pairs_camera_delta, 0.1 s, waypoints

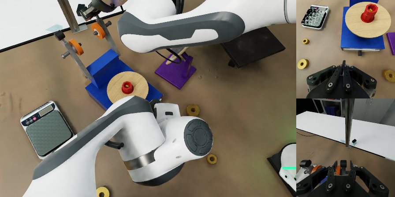R -171 -281 661, -46 -7 89, 69 -66 30, 50. L -9 130 711, -28 17 95, 68 -66 32, 0. Camera 788, 0 -43 -90

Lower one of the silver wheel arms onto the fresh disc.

R: position x=+0 y=+0 z=-1 rotation rx=+0.0 ry=-0.5 rz=-0.2 grip=-1 | L: position x=-18 y=+18 z=-21 rotation rx=-0.2 ry=+0.8 rz=+0.0 grip=+1
